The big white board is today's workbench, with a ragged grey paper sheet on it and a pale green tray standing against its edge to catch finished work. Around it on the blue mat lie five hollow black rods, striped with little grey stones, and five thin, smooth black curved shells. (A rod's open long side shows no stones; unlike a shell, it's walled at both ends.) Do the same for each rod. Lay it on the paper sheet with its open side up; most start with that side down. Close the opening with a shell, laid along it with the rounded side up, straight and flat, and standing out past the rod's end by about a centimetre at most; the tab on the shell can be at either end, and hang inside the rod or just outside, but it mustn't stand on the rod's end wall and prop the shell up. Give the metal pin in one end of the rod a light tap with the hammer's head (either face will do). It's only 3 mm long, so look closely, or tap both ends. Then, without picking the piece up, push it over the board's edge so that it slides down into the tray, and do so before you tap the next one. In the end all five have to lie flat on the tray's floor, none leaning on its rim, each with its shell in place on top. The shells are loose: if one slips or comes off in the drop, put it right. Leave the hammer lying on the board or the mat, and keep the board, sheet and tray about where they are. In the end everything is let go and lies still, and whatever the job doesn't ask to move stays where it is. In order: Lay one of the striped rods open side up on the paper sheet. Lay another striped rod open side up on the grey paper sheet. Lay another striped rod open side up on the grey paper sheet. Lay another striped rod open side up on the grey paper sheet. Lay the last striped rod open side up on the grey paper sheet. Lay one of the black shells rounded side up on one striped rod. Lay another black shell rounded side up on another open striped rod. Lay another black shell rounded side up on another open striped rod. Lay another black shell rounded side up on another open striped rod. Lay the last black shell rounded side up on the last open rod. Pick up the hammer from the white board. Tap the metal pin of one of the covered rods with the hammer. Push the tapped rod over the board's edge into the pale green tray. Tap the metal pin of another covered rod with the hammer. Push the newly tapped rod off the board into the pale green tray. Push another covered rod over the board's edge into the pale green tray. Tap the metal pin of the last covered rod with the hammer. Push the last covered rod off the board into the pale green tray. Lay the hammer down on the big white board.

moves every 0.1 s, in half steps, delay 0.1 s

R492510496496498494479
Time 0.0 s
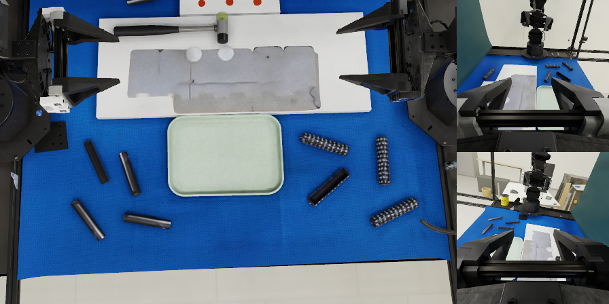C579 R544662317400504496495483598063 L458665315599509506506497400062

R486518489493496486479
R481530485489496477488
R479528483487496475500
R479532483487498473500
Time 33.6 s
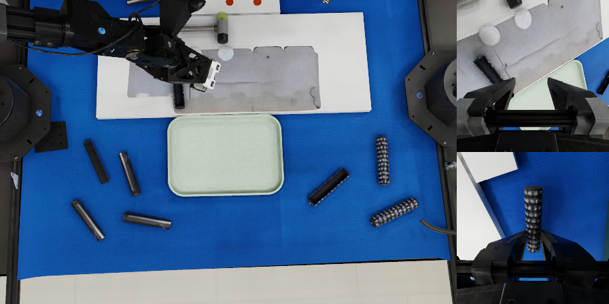C579 R550729383499600501523500597019 L488713325542590505585462463050

R459450486515496519490 L514488491513518481500
R451456482517496523490 L515488489515522479500
R455460482517496523490 L512486491513520481500
R449468478517494527490 L512486491515518479500
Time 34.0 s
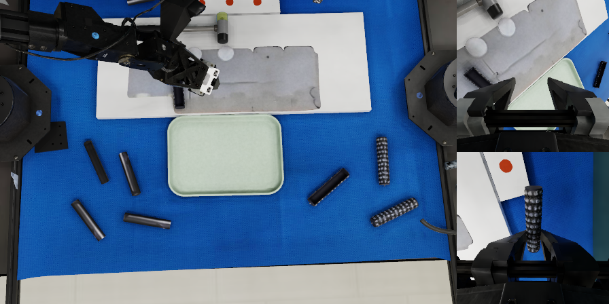C579 R542719381487599510520493598019 L491711324554584506575456451050

R441474473519496531490 L514482491517520475500
R455482480513496523490 L510488490515518483500
R453484472513494525490 L508486490515518481500
R448488467515494531490 L509486488519520477500
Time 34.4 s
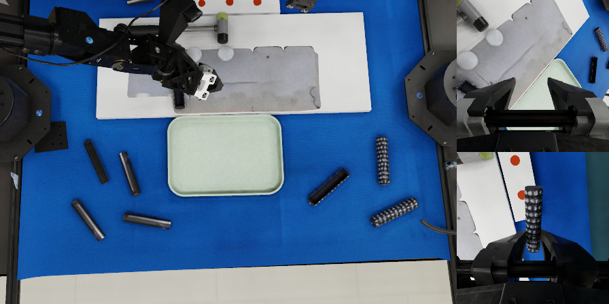C579 R532715377471594519518486597019 L493710323564577507564452440050

R436488455516494539490 L511478486523522471500
R433490445516490543490 L509478486524522469500
R441498441512490541490 L507474486526524469500
R447504441508490538490 L505474486528526469500
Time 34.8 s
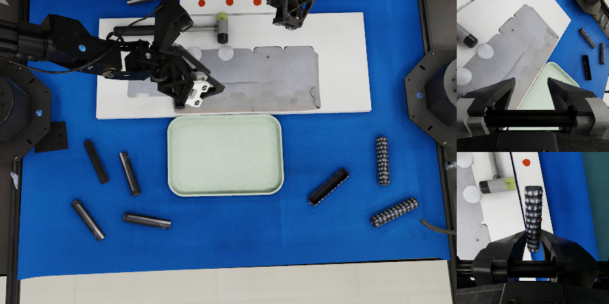C579 R522714370452584525518481597019 L495707322575566509550452428050

R455502436506490540490 L501470484530524469500
R461500430504490542490 L497468486530522469500
R468494424502488542490 L495468484527518471500
R476490423502484540490 L493464484527516471500
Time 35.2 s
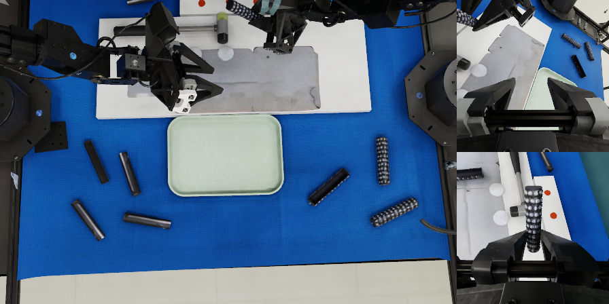C579 R512713357429566525518483597019 L495703321587548507530460413050

R484482421502484540490 L489464481529516471500
R490478421498486540490 L485462483530516469500
R498470424496486540490 L483460483528514469500
R503460428494486540490 L481458485530512469500
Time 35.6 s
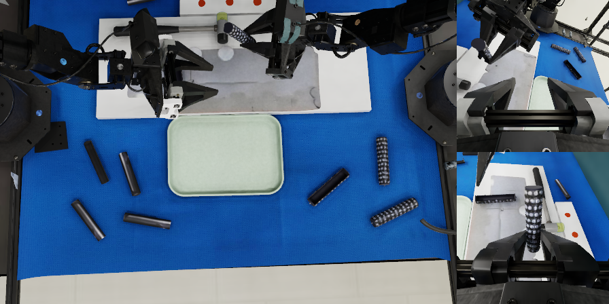C579 R508709343413546517512486598019 L494697319595532506515472405050

R506472454497492526490 L485472487521508479500
R510472456497492524490 L485470485519506479500
R514468453495490526490 L485464485523508477500
R517460445493488530490 L499458484527508473500
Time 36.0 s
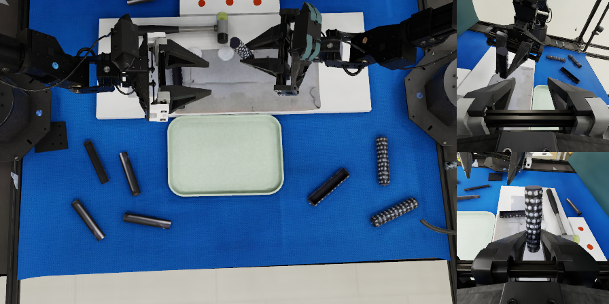C579 R508704335406532512509489599019 L492692318598519505509482402050

R519460445493488528490 L515458487527506473500
R514468449493488524490 L527474489521504481500
R512478453491488520490 L534476492513504485500
R498474462491490520490 L536480494507502488500
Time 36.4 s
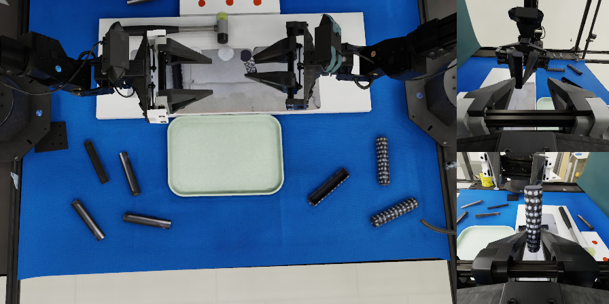C579 R510697324401514503502496600019 L494685316600504503503497400050

R488472467493492520490 L534486498504500492500
R477476473495494516490 L532490498504500496500
R471480479495496514490 L528494495
R479490489496498508490 L518496495
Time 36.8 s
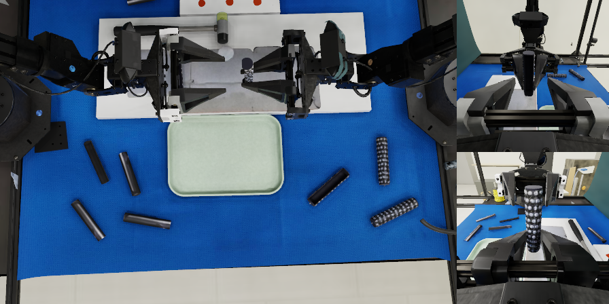C579 R507692318400504497497499600019 L499684317600501504504499400050

R478496493 L516496495
R478500495 L516494495
R482500497 L514494495
R484502497 L510494494
